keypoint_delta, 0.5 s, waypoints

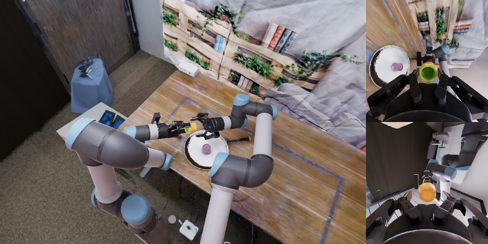R 56 1009 640, -93 -23 -29, 27 11 -96, 85. L 15 998 628, 92 26 29, 28 -96 -3, 52. Camera 1262, 0 83 55, 100 0 0

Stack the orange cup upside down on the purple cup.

R497505500500491505503492496 L500501500488538501511461499
